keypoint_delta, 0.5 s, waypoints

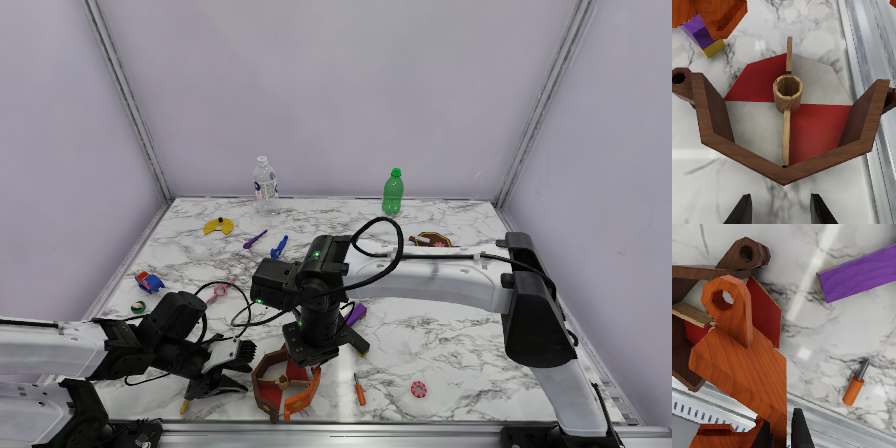R -31 554 285, -8 100 -2, 91 8 41, 7. L -173 632 286, 73 68 1, 1 1 -100, 37. Camera 659, 1 64 77, 100 -1 0

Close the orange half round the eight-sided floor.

R494540509522502509510498503 L501502497501495499503497489
